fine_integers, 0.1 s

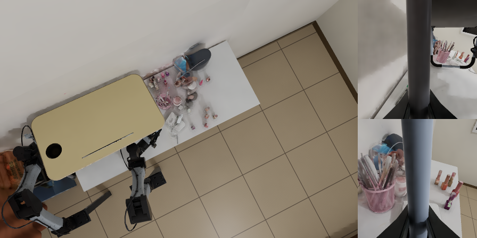R 258 -460 170, 34 -93 -15, -92 -37 16, 15. L 499 37 174, 24 -97 0, -94 -24 24, 14. Camera 161 -524 1466, 8 -5 -100, -44 -90 1
25846,-46045,17006,16511,-9589,12617,1515,49917,3743,17398,14688,-8815,12121,1434

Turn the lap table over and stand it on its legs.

26356,-46288,14727,15667,-10469,13733,0,51777,4851,16921,13901,-9748,14697,0
